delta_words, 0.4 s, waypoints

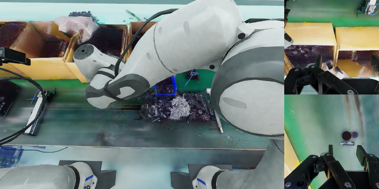R -183 647 329, 0 100 4, -28 4 -96, 47. L -406 333 291, 1 89 46, -100 1 0, 88. Camera 713, 0 89 47, 100 0 0

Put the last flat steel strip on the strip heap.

R left 14 down 11 near 9 tipnear 2 ccw 4 close 1 L right 0
